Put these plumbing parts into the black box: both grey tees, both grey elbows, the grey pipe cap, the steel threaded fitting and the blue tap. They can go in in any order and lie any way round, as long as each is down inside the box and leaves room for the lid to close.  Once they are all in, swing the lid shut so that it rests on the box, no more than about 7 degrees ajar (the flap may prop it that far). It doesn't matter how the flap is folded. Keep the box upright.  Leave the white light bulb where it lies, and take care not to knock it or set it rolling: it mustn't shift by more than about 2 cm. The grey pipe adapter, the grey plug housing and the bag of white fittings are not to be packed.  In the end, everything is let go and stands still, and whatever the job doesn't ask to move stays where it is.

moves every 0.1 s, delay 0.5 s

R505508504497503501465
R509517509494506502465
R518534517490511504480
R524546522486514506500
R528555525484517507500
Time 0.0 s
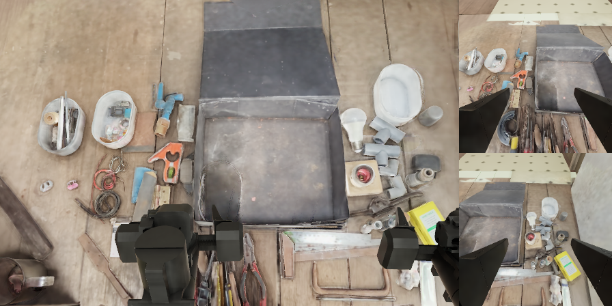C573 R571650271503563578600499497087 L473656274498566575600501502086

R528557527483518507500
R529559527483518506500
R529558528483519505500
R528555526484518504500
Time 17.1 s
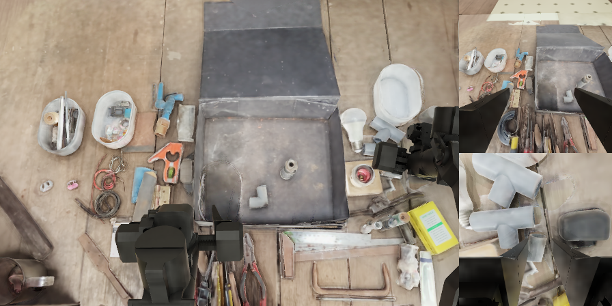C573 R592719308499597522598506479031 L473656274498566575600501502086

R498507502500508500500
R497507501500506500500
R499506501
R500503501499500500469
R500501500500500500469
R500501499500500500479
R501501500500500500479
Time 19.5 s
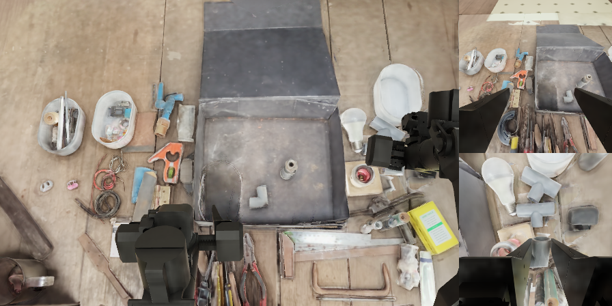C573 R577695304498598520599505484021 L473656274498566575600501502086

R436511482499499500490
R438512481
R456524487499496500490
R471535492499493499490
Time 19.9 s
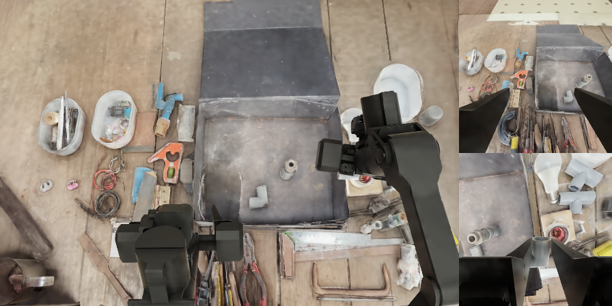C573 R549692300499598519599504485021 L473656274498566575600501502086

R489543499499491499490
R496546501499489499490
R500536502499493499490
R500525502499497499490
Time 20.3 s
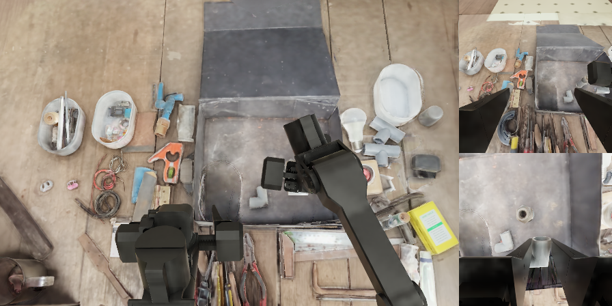C573 R525698292499598519599504488021 L473656274498566575600501502086

R498511502500499500516
R500504501501500500516
R500500500500500500516
hold
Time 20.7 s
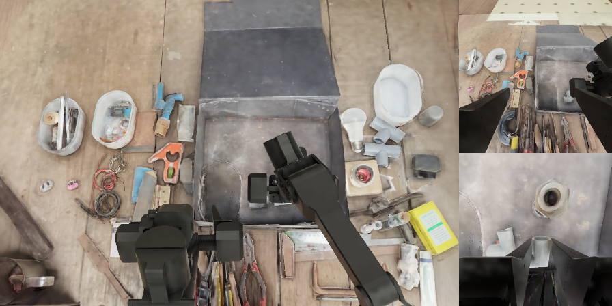C573 R523716292498599517600502501021 L473656274498566575600501502086

hold
hold
hold
R500490499500504501500
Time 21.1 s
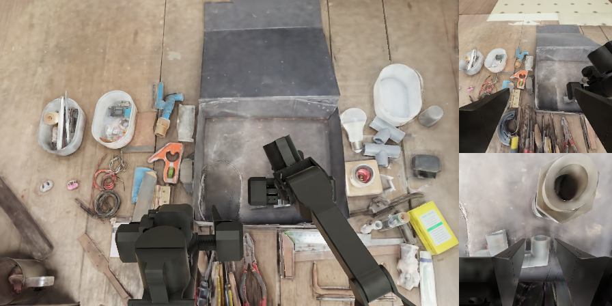C573 R523719292498599516600502501037 L473656274498566575600501502086

R501479498500507502500
R506462498501514503500
R512451500502520504500
R530452507502527506500
R544457514502532507500
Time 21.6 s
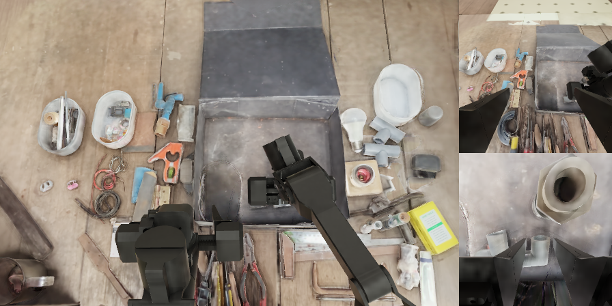C573 R523718292498599516600502500037 L473656274498566575600501502086

R557470519502536508500
R561478520503538509500
R564492521503540510500
R565501522503541510500
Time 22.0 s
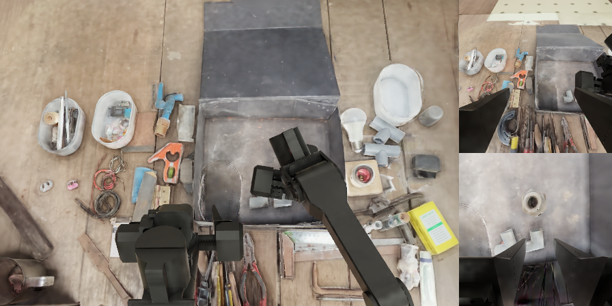C573 R527701293498598519596507475037 L473656274498566575600501502086

R563515521503539510500
R561523521504537509500
R555527519504534509500
R551526517503532509500
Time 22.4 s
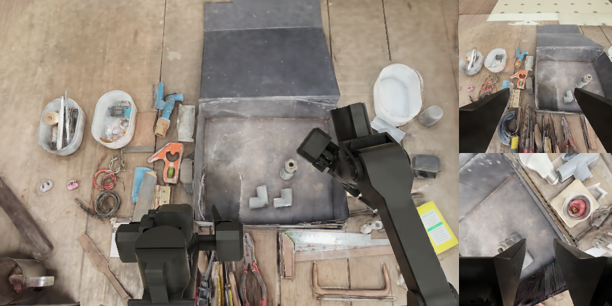C573 R552692301499597524569518430037 L473656274498566575600501502086

R537519513502523506500
R525515509502515504500
R511507504501507502500
R503502502
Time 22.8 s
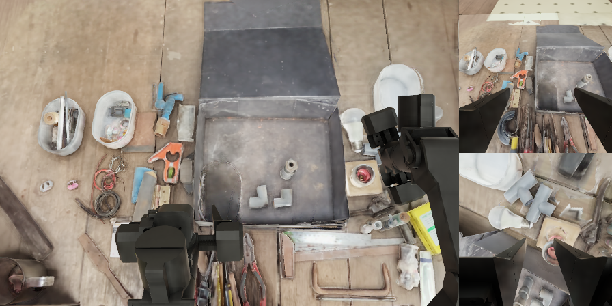C573 R576700309502596529521528406037 L473656274498566575600501502086

hold
hold
hold
hold
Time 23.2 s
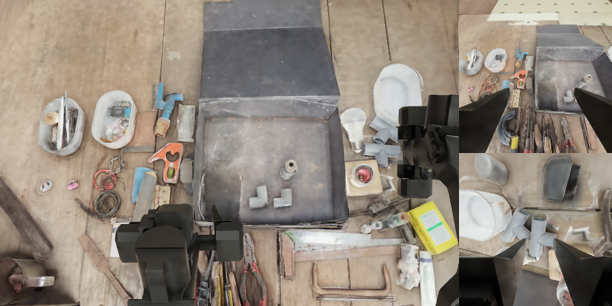C573 R587707313503595531496531405037 L473656274498566575600501502086

hold
R500514503
R500527506500501500500
R500530507
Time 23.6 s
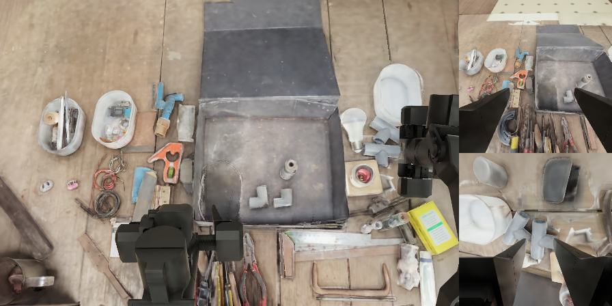C573 R586706313503595531496531405037 L473656274498566575600501502086

R501524508
R501516507
R501514505
R501509503
R501505502
R501502501500501500463
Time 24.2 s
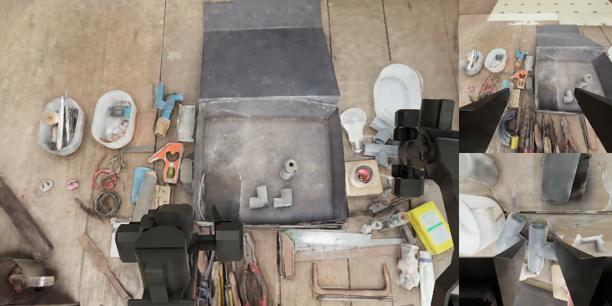C573 R586716315503595530495530405037 L473656274498566575600501502086

R501500500501501500463
R500500500501500500474
R500502499500500500475
R500500500499500500475
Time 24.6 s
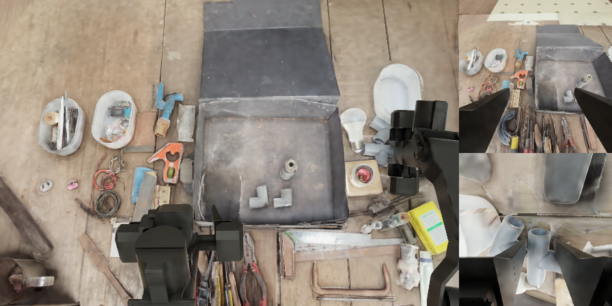C573 R587721317503595530495530405037 L473656274498566575600501502086

R501501500500500500475
hold
hold
hold
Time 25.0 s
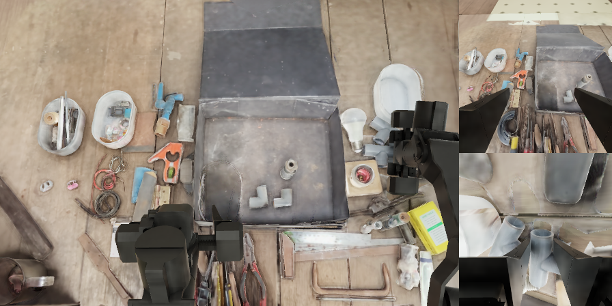C573 R587720317503595531494532405025 L473656274498566575600501502086

hold
R502492496
R504484493499499500490
R501474492500495500490
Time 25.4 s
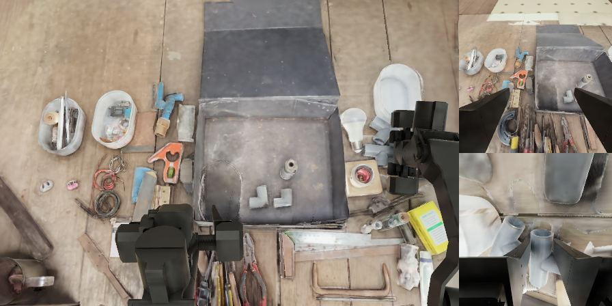C573 R587720317503595531494532405025 L473656274498566575600501502086

R496466492502492500490
R481457494504491499490
R469452496504491499490
R459448497505489499490
R456448497505488499490
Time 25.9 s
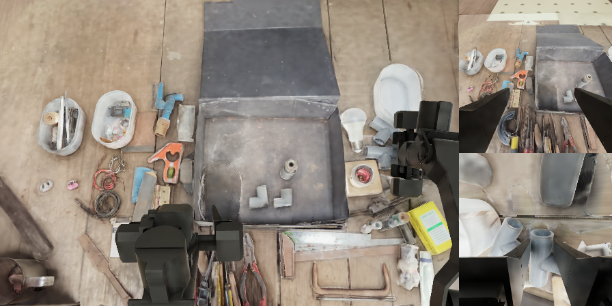C573 R588716314503595530496530405025 L473656274498566575600501502086

R448457497505484499490
R441467497505480499490
R434482497504477499490
R432492497504476499490
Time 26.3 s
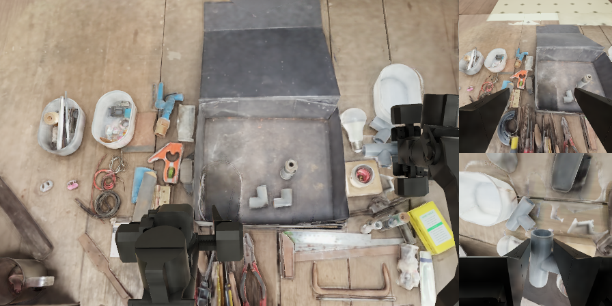C573 R577698313499594535509535407025 L473656274498566575600501502086

R433502496504476498490
R433509495504475498490
R436519493502479498490
R438527491500482499490
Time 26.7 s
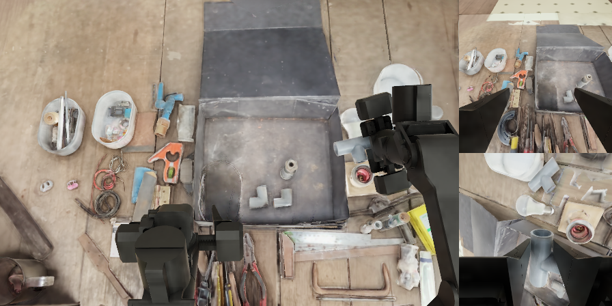C573 R555685312490592539533540415025 L473656274498566575600501502086

R441532490500484499490
R444535489500485499490
R448534490500485499490
R452531491500486499490
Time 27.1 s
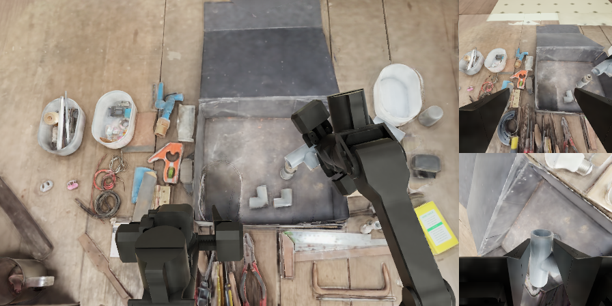C573 R528688310478590537560542432025 L473656274498566575600501502086

R468529495501491499490
R482529499501496500490
R494525502
R497520502
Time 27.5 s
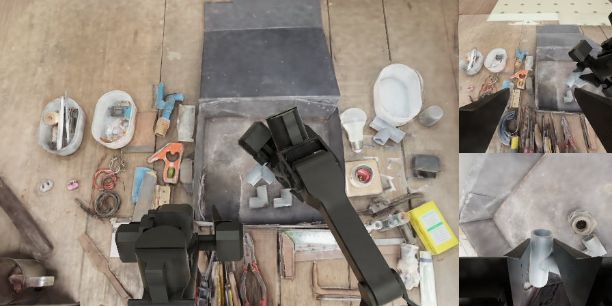C573 R505703305473591531574541446025 L473656274498566575600501502086

R499510501500500500518
R499503500500500500518
R499499500500500500518
hold
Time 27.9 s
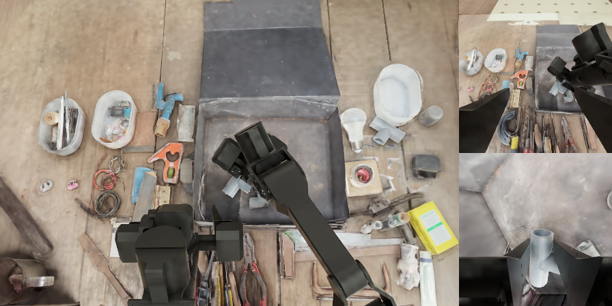C573 R497715304470591529578540453025 L473656274498566575600501502086

hold
hold
hold
R506491501501501500500
